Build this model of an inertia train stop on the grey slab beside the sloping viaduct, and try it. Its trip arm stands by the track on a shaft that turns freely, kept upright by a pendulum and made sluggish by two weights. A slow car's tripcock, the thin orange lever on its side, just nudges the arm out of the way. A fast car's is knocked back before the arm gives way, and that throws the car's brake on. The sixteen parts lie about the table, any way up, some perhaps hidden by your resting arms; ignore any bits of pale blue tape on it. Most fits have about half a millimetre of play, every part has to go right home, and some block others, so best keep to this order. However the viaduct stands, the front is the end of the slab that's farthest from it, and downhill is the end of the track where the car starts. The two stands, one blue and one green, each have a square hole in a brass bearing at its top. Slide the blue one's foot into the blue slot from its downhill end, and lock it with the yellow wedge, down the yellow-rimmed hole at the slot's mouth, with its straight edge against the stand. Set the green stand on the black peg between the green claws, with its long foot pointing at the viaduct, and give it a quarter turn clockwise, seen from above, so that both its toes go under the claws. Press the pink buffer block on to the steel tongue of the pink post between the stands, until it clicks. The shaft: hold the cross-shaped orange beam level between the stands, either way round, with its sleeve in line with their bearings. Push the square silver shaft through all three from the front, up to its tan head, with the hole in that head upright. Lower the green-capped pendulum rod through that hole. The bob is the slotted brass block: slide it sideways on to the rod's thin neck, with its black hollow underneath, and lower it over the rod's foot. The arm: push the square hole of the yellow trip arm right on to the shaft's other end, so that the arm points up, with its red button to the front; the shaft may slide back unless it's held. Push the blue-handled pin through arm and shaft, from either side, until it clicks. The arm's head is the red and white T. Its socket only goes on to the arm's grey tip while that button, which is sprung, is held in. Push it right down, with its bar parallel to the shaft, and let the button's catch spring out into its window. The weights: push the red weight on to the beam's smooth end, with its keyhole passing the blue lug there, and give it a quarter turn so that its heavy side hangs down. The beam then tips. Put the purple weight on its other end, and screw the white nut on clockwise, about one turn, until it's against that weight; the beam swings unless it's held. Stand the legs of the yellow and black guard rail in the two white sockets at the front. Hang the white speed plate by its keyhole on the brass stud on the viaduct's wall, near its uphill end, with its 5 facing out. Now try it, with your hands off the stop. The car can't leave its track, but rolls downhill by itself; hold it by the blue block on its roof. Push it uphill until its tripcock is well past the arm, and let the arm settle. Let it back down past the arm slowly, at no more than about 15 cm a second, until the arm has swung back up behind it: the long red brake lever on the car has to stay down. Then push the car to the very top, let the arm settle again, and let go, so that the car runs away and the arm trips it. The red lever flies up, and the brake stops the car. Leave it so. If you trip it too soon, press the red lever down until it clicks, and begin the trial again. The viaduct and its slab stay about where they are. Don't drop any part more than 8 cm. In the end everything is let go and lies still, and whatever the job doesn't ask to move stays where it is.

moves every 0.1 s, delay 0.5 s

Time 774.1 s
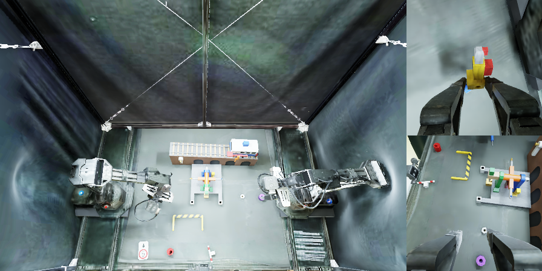C564 R560740298441580494512502401031 L438797301458588479412466533021

L504501476477499500490
L503502478479498500490
L501502483484498500490
L500503487488498501490
L500504490490498501490
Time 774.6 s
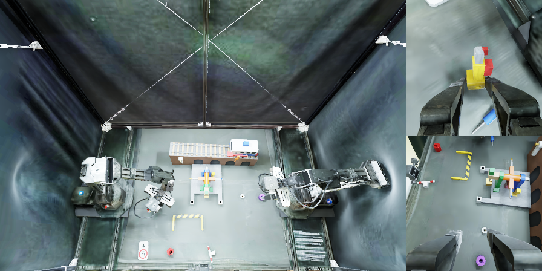C564 R560740298441580494512502401031 L438798289455573449415480548021

L499504491492498500490
L500504492492498500490
L500504493493498500490
L500504493493498500490
L500504494494499500490
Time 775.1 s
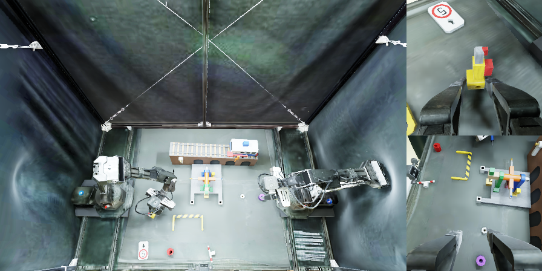C564 R560740298441580494512502401031 L439800281455558432414493551021

L500502496496499500490
L501500498
hold
hold
hold
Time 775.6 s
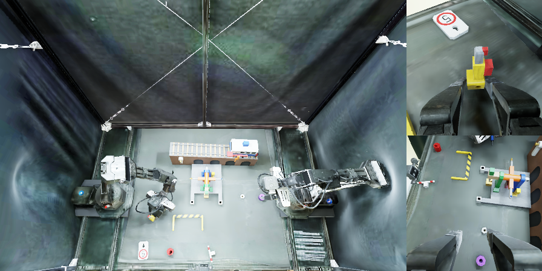C564 R560740298441580494512502401031 L439802278456551426413497550021

L501502499
L500505499
L500507498
L500506498
L500506499
L499506499
L499504499
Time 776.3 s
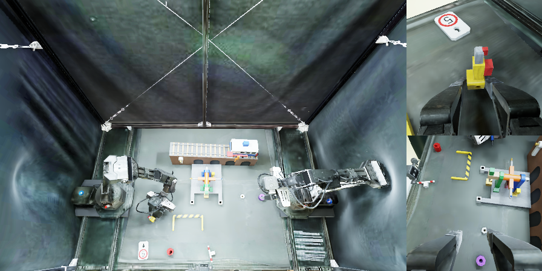C564 R560740298441580494512502401031 L439803278457549425413499549021

L499502499
hold
hold
hold
L500499499499500500515
